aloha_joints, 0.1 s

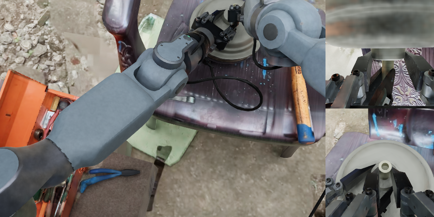R joints 12 64 -66 63 116 -25 32, 732 -104 75, 56 16 -81, 9 -99 -13, 15. L joints 4 -76 56 -53 111 -10 4, 727 -96 51, 66 -54 -51, 63 78 -1, 40. Camera 301 18 859, 24 6 -97, 0 -100 -6
[0.074, -1.322, 0.975, -0.928, 1.943, -0.168, 0.074, 0.40, 0.207, 1.109, -1.150, 1.105, 2.033, -0.442, 0.553, 0.15]

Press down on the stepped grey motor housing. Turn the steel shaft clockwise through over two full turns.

[0.074, -1.322, 0.974, -0.927, 1.941, -0.169, 0.073, 0.20, 0.187, 1.191, -1.098, 1.085, 2.156, -0.347, 0.824, 0.00]
